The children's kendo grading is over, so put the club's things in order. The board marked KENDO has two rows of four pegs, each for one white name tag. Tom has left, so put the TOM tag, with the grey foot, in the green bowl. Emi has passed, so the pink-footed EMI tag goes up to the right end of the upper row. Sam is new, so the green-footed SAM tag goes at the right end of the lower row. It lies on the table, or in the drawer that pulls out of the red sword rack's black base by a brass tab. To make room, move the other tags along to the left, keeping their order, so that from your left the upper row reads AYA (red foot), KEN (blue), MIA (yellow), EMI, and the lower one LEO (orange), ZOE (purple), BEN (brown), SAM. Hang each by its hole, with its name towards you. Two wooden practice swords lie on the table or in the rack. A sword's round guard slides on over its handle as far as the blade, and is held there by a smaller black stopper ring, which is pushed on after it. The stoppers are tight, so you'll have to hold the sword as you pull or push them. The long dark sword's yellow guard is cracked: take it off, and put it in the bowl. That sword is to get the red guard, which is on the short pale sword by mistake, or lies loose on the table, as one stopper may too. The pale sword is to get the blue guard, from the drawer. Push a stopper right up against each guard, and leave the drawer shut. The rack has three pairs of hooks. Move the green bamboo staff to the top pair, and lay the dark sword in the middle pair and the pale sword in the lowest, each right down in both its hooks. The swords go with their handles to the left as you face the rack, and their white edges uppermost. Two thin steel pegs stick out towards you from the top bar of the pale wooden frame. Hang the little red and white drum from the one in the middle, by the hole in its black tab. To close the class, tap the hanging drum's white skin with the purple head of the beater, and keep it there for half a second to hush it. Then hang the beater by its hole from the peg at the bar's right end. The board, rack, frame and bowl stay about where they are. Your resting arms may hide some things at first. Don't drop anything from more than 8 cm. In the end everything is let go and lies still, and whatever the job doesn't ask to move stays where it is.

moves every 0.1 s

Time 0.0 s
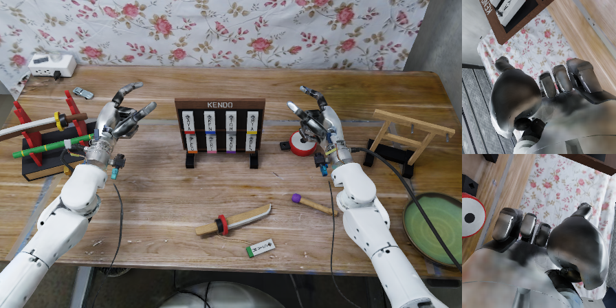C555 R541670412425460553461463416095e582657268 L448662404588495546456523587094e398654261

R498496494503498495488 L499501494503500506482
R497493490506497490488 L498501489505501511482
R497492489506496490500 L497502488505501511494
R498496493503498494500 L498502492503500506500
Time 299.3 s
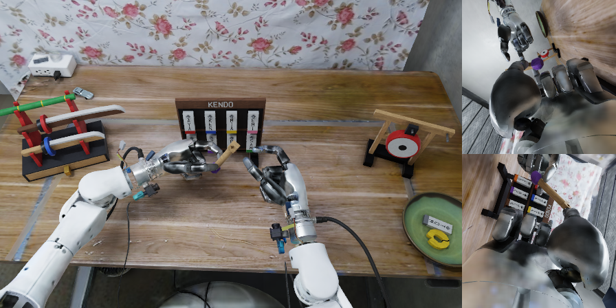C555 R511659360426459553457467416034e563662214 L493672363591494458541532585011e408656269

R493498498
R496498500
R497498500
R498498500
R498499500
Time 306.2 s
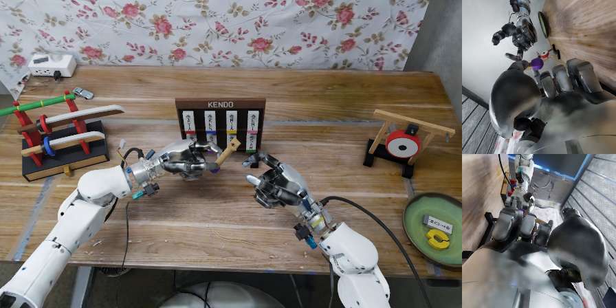C555 R510657348422437501524469408032e577663232 L492671363590489458543539581010e406656268

R500498493502482507500 L493488490482505500493
R498498493502482507500 L493490487482505500493
R498498498501489503500 L495491482482506500493
R498499502500497500500 L497493478482507501493
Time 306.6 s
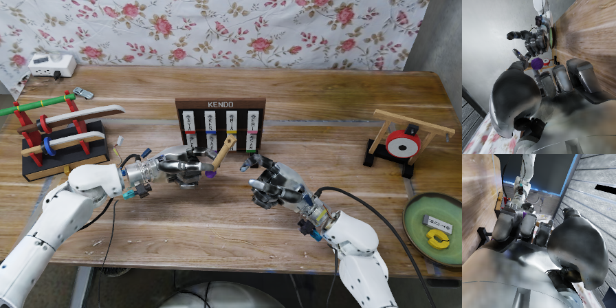C555 R510656345428432486543473414032e577663242 L491667358586476456549559564010e399653266

R499499501 L499492474482508501493
L499492472482508501493
L499494471484508502493
L498495474487507502493
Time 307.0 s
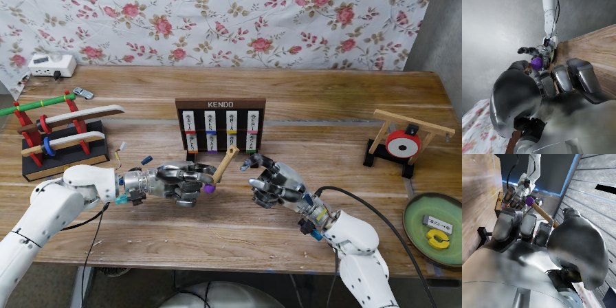C555 R510656345428432486543473414032e578663242 L491664347582466453555573542010e394649265

L498496478489505501493
L499498488494503501493
L499499490496502501493
L500498490495503501493
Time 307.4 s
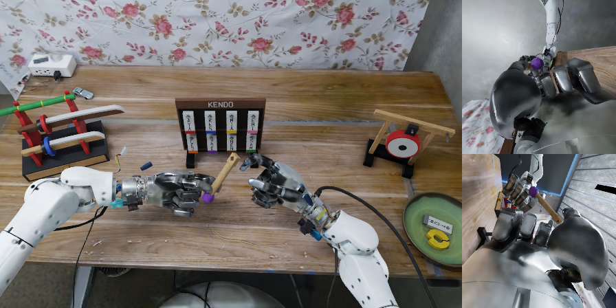C555 R509656345428432486543473414032e578663242 L491663342580462453555576533010e392648264

L500498489495503501493
L499499491496502500493
L500498492496502500493
L500499492496502501493
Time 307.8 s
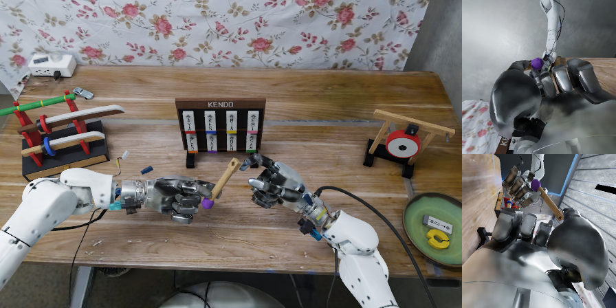C555 R509656345428432486543473414032e578663242 L491662338578459453556579526010e391647264

L500499492497502501493
L499498493497502500493
L499499496
hold
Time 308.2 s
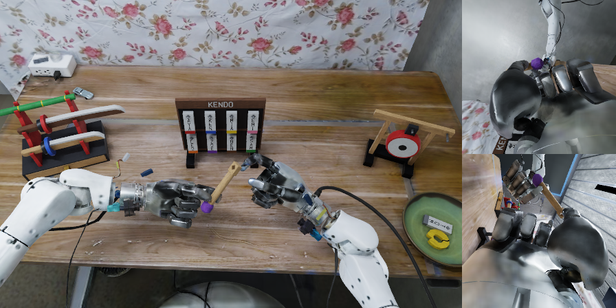C555 R509656345428432486543473414032e577663242 L491661335577458453556580521010e390646264

hold
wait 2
R491494501502498502500
R482487502503497504500
R479482501502498503500
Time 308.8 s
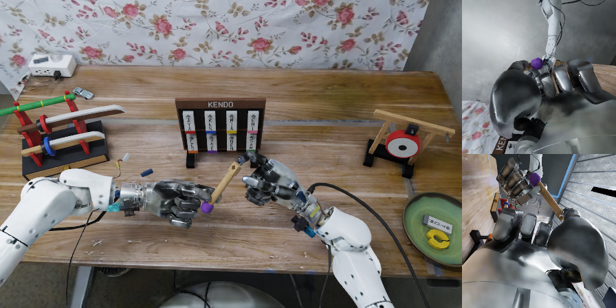C555 R505653346430431483545475414032e576664244 L491661335577458453557580521010e390646264

R482482499
R490489497501500501467
R496497497500500501467
R500501499500500500486
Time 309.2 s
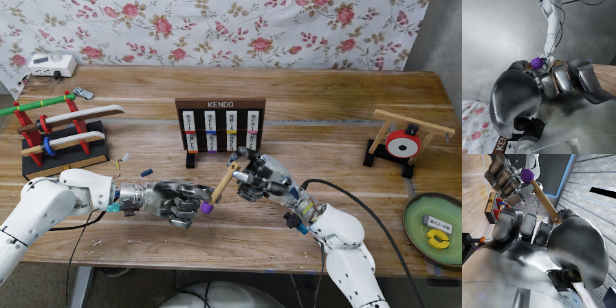C555 R502649345431430482546477414017e575664243 L491662335577458453556580521010e390646264

R500501499500499500486
R500501500500499500486
hold
hold
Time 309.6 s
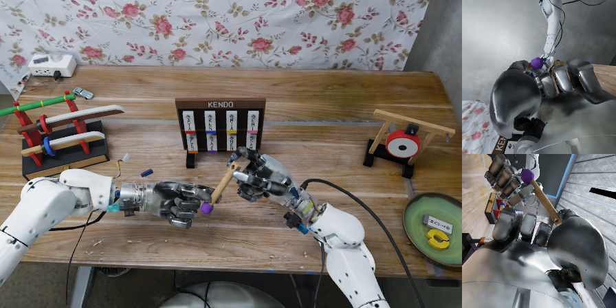C555 R502649345431430482546477414017e575664244 L491662335577458453556580521010e390646264

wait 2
L500500500500500500523
L500500500500500500523
L500500500500500500516
hold
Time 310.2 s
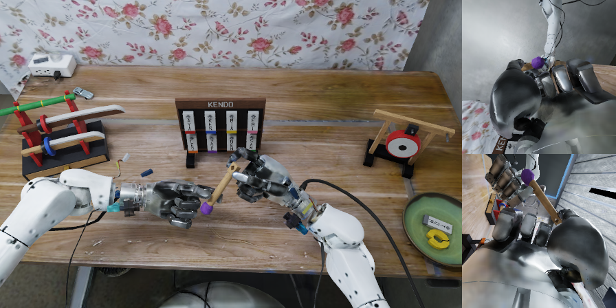C555 R502649345431430482547477415017e574664244 L491662335577458453556580521027e390646264

hold
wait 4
L493502513
L486504525
R513495500499504500490 L480506531501498502500
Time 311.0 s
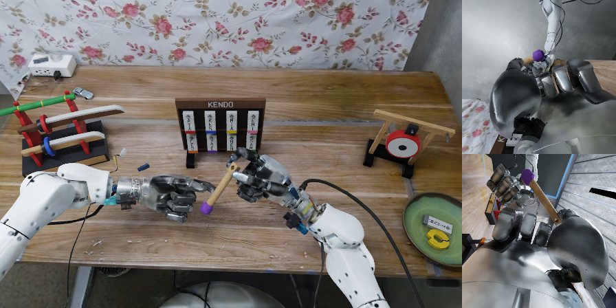C555 R502649345431430483546476414017e575664243 L487662340577458453556580521027e390645267

R527491501499507499490 L479505530502497502500
R535489500499509499490 L475505525503495504500
R535489500498509499490 L472505523503493506500
R534490498498509499490 L469504521504492506500
